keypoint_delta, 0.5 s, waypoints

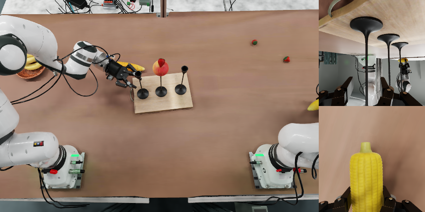R 869 973 392, -3 100 -4, 42 -2 -91, 53. L -134 894 480, 85 28 -44, 47 -2 88, 51. Camera 1030, -2 93 36, 100 2 0

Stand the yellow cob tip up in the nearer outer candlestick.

R476423504489494459454498531 L481482508495514503502512510
